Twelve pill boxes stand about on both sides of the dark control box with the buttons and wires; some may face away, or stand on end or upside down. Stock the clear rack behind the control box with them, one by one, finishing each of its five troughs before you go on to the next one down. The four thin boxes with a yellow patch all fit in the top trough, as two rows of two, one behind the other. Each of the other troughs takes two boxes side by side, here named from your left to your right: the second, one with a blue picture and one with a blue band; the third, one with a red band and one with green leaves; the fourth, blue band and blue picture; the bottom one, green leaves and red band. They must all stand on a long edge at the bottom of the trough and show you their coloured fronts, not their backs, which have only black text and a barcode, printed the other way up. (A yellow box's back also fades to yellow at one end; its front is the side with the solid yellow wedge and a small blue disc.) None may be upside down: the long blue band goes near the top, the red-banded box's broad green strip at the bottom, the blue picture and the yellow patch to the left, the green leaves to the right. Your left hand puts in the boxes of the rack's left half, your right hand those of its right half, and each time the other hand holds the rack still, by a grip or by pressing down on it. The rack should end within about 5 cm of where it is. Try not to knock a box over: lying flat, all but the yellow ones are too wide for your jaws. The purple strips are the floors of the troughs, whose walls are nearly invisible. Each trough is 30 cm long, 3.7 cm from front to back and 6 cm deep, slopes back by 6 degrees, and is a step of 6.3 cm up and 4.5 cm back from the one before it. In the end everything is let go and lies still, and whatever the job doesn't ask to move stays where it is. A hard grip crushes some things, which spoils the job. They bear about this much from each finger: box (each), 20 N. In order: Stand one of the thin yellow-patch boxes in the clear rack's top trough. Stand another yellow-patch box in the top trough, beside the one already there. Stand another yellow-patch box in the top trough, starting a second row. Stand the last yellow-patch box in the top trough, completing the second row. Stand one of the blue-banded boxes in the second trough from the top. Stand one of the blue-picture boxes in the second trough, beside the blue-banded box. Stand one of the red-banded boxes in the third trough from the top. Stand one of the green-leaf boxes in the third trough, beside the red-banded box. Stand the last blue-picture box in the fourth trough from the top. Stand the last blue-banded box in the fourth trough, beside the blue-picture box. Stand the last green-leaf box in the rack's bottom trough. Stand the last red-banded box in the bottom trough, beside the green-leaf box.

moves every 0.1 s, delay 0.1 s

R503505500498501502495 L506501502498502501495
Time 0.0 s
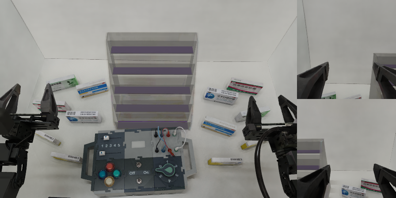C560 R570619323498506600600502502067 L428611327502492600600502498068

R506510501495503503495 L512502505495504502495
R512517502491505506490 L523503508491508504490
R516523503489507509490 L530502511489511505490
R520526503487509510490 L535501513487513506490
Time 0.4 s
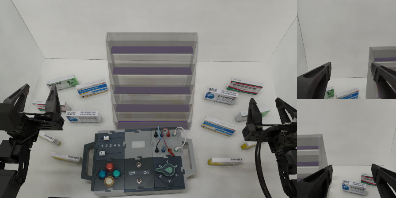C560 R572623323499512599600506500058 L432613328508500600600505492058

R520528503486510510490 L537501514487514506490
R520527502486510511490 L539501514487515506490
R520526503487510511493 L539502513487516507494
R520524503488511511500 L539502513486517506500
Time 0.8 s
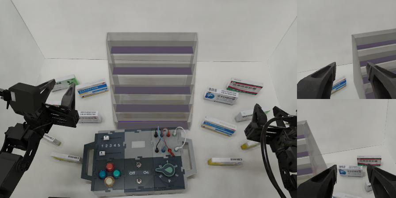C560 R577634323506530595598516489045 L445616332523519595596511475045

R520522503488511511500 L538500513487517504500
R519522503488512510500 L539500513486517501500
R518521503488512510500 L540499513486517501500
R518522503487512509500 L539500513487517502500
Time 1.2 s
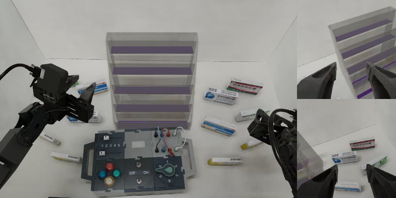C560 R583644323512546588593525474043 L458619336539538584588512454044

R518521502487512508500 L538500512489518503500
R518521502488512506500 L537500512489519503500
R518521502488511506500 L536499511489519502500
R518521502488511505500 L535498511490519502500
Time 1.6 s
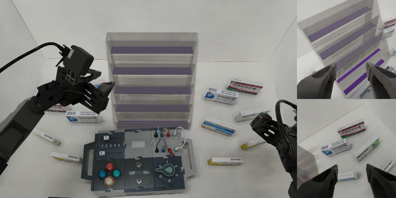C560 R587654323516562577585531457043 L470623340553554566575507434044

R518521502488512507500 L535498510490519501500
R518521502488512507500 L535499510491519501500
R518521502489512507500 L535499510491520501500
R517521501489513507500 L535499509491520501500
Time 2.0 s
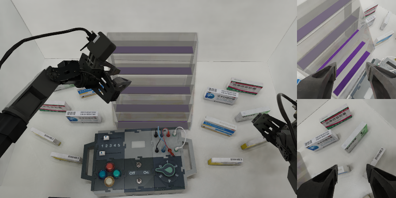C560 R592663323519575563577528443043 L481627343563564544559498419044

R516520501489514507500 L534499509491520500500
R516520501489513506500 L534498508491520500500
R516520502489513506500 L533498508491520500500
R516521502489514506500 L534497507492521499500
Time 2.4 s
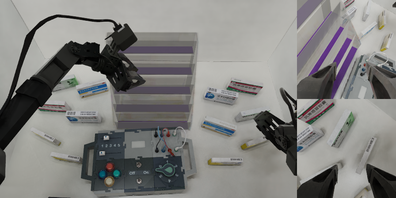C560 R596673322520585548565525428043 L492631347568571519539486409044

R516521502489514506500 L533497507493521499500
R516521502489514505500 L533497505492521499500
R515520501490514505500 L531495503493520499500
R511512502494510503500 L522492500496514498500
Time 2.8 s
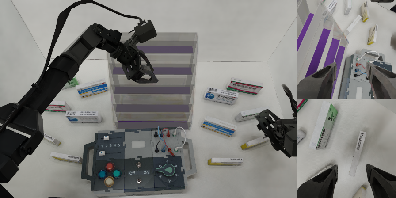C560 R600682322519593531552517416043 L502635350568573492517474405044

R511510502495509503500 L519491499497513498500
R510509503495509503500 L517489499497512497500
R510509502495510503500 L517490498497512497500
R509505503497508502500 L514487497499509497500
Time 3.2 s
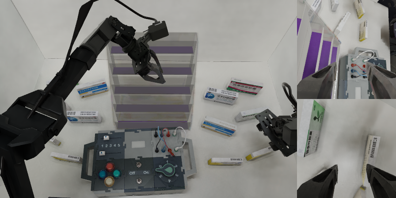C560 R602688321518596520544510411043 L508638351565572476503466406044

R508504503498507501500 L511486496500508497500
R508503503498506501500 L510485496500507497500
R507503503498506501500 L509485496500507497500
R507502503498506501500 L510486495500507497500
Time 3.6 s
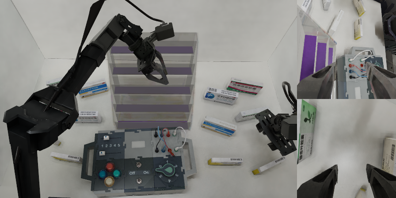C560 R602692322516598514539506408043 L511640351563571468495462408044

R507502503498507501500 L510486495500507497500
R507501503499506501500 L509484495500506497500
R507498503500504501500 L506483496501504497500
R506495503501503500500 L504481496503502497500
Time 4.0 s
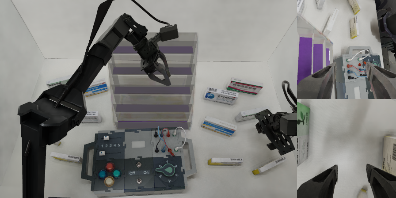C560 R603694322515598509535503406043 L513642350561569461490459410044

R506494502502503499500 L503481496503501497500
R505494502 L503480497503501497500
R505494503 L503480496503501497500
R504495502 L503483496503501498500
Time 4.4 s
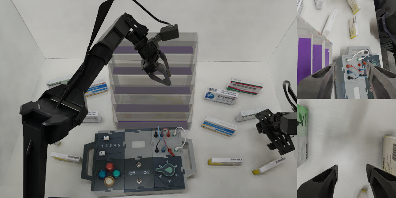C560 R603694322515599509533503406043 L513641350561569461489458410044

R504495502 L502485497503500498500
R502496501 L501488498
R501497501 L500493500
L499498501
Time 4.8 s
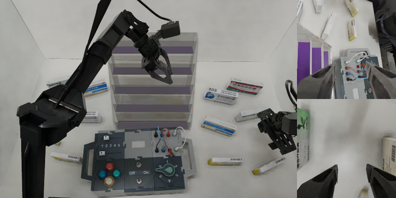C560 R604693322516598510532504405043 L514637349562569462487461409044

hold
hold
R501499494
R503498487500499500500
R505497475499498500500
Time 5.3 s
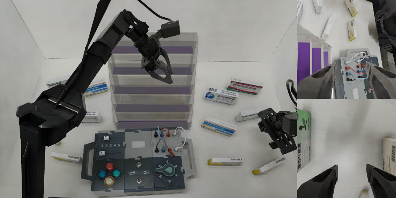C560 R605692322516598511532505405043 L514637349562569462487461409044

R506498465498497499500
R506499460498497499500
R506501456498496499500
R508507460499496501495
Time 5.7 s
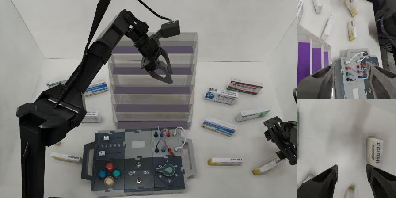C560 R607690313517598511534504406043 L514637349562569462488461409044

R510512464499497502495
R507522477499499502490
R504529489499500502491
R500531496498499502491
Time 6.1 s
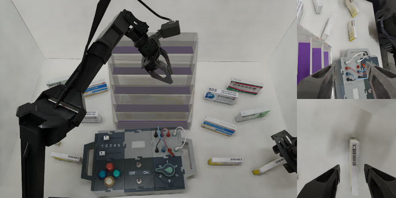C560 R612694303517598512537505407035 L514637349562569462488461409044

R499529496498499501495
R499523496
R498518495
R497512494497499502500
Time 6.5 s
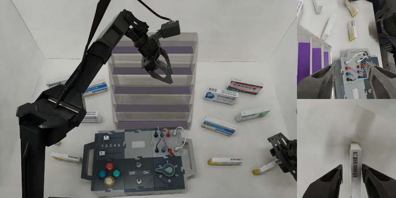C560 R613701304517598512538505408028 L514637349562569462488461409044

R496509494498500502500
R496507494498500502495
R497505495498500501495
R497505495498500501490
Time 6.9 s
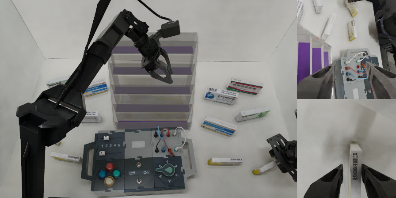C560 R613702303516598512538505408026 L514637349562569462488461409044

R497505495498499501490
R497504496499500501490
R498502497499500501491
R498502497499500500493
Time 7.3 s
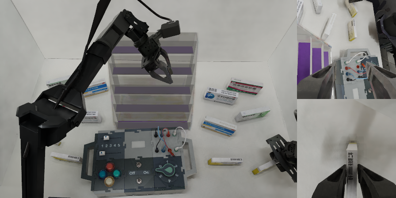C560 R612703303516598511538504408013 L514637349562569462488461409044

R499501497
R499501498
R498501499
R498490499500500501505
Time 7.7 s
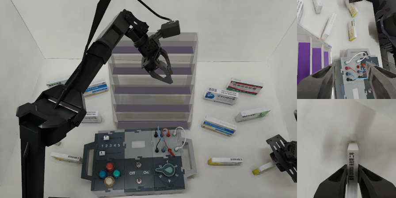C560 R612703303516598511538504408012 L514637349562569462488461409044

R499479499
R494467504498503501500
R489462509496506501500
R487464514496505500500
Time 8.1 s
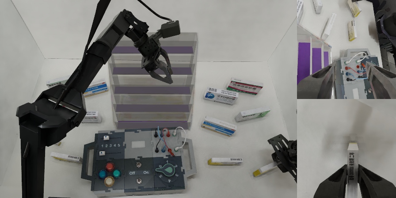C560 R610697301514599506536501407012 L514637349562569462488461409044

R482466519496505501500
R477468522496506502500
R480474520497504502500
R478476521498504502500
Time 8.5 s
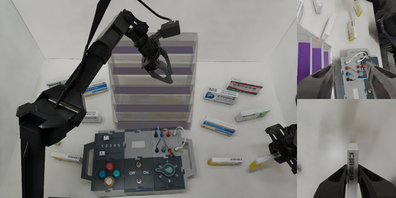C560 R603688304511599497529494404012 L514637349562569462488461409044

R476476522497506503500
R470475525497506504500
R467475525497506504500
R466478524497506504500
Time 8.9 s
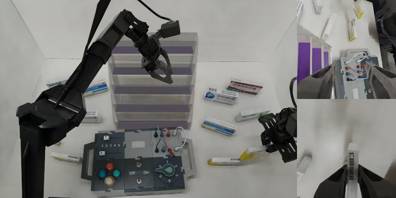C560 R594681309506599490522489403012 L514637349562569462488461409044

R465478524497506504500
R465479524497506504500
R465479523497506504500
R464479523497505504500
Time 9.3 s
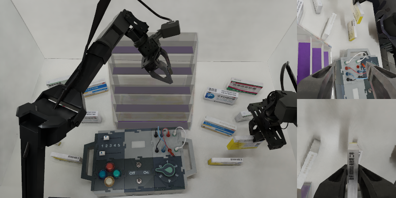C560 R584676315500599484515485402012 L514637349562569462488461409044

R463479523497506505500
R463479522497506505500
R463479522497506504500
R463479522497506504500
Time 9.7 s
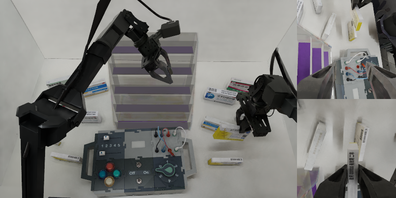C560 R571670321493597478507478403012 L514637349562569462488461409044

R462479522497505504500
R462479521497505505500
R462478521497506505500
R461478520497506505500
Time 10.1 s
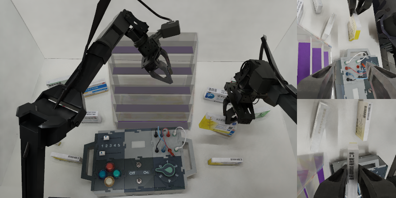C560 R559665327486595472501472404012 L514637349562569462488461409044

R461478520498506504500
R460477519498506504500
R461477519498505505500
R473482514499503504500
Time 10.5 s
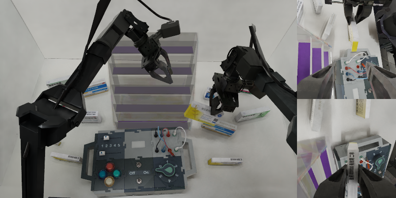C560 R546660333479593468494466406012 L514637349562569462488461409044

R476484512500503503500
R477484512500504503500
R476483511500503503500
R480485510501502503500
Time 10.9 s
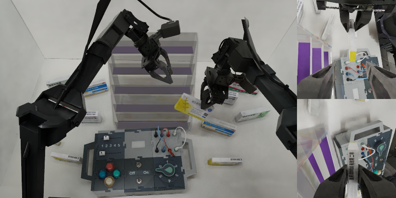C560 R539657336475591466491463408012 L514637349562569462488461409044

R483486508501501502500
R485487508501502502500
R486487507
R487487506
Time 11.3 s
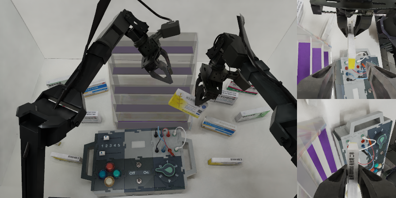C560 R535655338472589465489461409012 L514637349562569462488461409044

R488487506502501502500
R488487506
R488487506501501502500
R490489505
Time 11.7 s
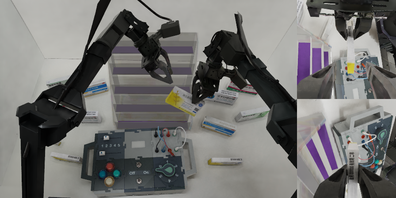C560 R532654340470589465488460409012 L514637349562569462488461409044

R492490503
R495490503
R495490503503500501500
R495490503
R495491503
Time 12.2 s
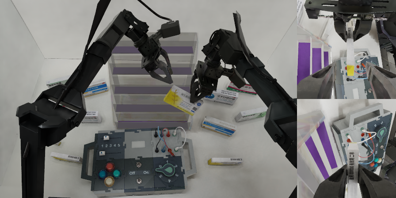C560 R531654340470588464488459410012 L514637349562569462488461409044

R496492502
R498493501
R499494501
R500496500
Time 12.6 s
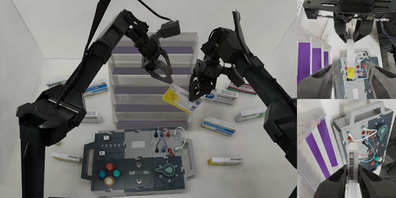C560 R530653341469589465488460409012 L514637349562569462488461409044

R500497499
hold
hold
hold
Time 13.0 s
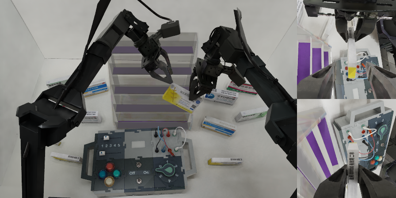C560 R530651341469589466488461409012 L514637349562569462488461409044

hold
L503504496498500500495
L505508493496499501495
L509513491496499501490
L513515488496499501492
L514515488497500500491
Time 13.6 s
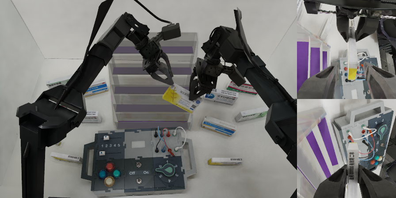C560 R530651341469589466488461409012 L514639349562568461489459410037

L513514490498500500495
L510511493
L508508494
L505506495
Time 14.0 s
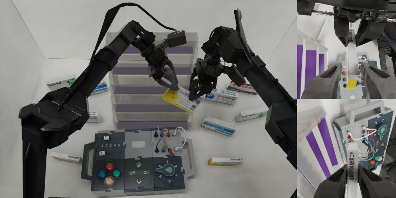C560 R530651341469589466488461409012 L519643346562568460490457410028

L503505496
L501503497500501500495
L502502497500501500495
L502501497500501500490
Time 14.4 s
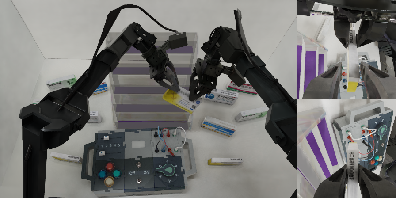C560 R530652341469589466488461409012 L519644345562568460490457410025

L502501497500501500490
L501501498500501500490
L501502498500500500492
L500502500500500500494
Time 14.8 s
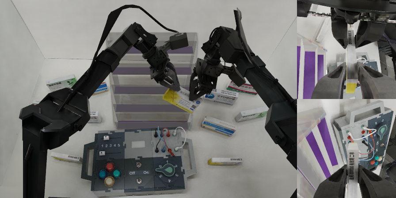C560 R530652341469589466488461409012 L520644345562568460489457410013

hold
hold
hold
R500499501500500500516 L500501500500500500505
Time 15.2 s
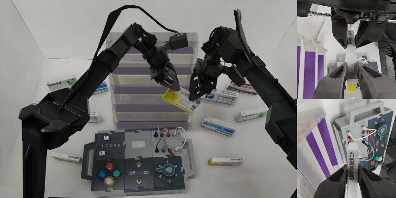C560 R530652340469589466488461409012 L520644345562568460489457410012

R499499501500500500516
R503491504500500500511 L498506498
R506481508 L496512496
R508479509502497499500 L492509498501500500500
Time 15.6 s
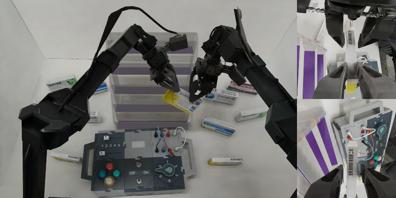C560 R530650341469589466489461409026 L519646344562568460489457411012

R509483510504495497500 L489502502504500499500
R508493509507491495500 L483495508506500498500
R507500507510487494500 L478490513506500498500
R504503506512483493500 L473487517505499498500
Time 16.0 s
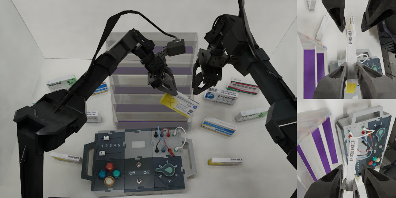C560 R533644343474592469494466406026 L517648343562568461486461409012

R502502506513482493500 L472486518505498498500
R503502505513482493500 L474483519505498497500
R504503505513482493500 L476482518505499497500
R505504505513482493500 L478481519505499496500
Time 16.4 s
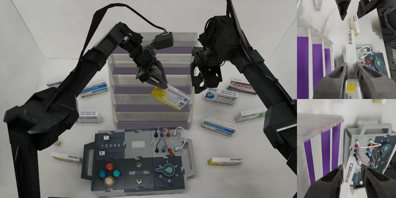C560 R533645345487597479513480403026 L509645348563568464485465408012

R504504506513482492500 L479479520506498495500
R504505506512481492500 L479478521506498494500
R504505506512481492500 L480478522505498494500
R504505506512482492500 L480478522505497494500
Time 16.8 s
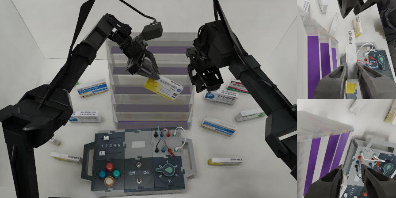C560 R534647347499600491533492406026 L503639354567567467483471406012

R504504507513482492500 L481481522504497494500
R504505508512481492500 L481484522504498494500
R504505508512481492500 L481486522504498494500
R504505508512481492500 L481487522504497494500
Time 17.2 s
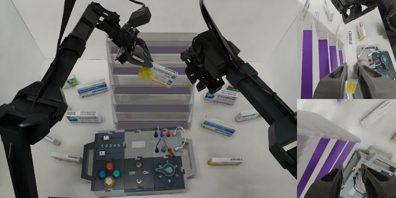C560 R535648349507600506552501415026 L498632360572563472482477404012

R504503508513481492500 L481487523503497493500
R503504508513481492500 L481487523503497493500
R503504509513481492500 L481487522504497493500
R503504508512480492500 L480486522504496493500
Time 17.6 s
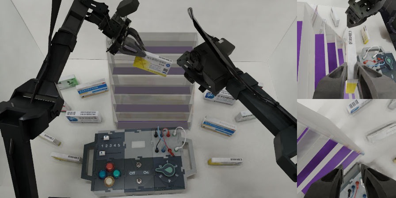C560 R536649352512597522570508429026 L493626366577559476483483403012

R503505508512480492500 L480486522504496493500
R503504509512480492500 L479486521504496493500
R502504509512480492500 L479487521505496493500
R502504509512481492500 L480487521505495493500
